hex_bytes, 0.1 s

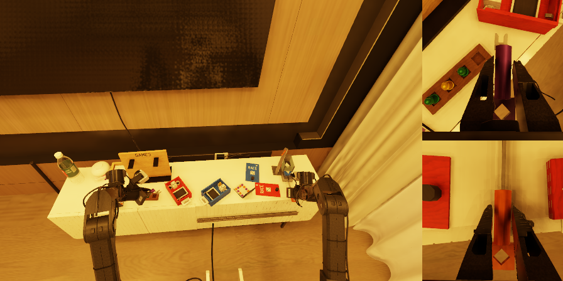R 440 938 554, 3 83 55, 100 0 -5, 16. L -278 839 491, 49 71 50, 72 -1 -69, 16. Camera 965, 1 71 71, 100 -1 0

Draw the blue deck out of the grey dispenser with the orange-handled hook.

85680384B80A83A80FFFF73075D78D8368197D4FFF
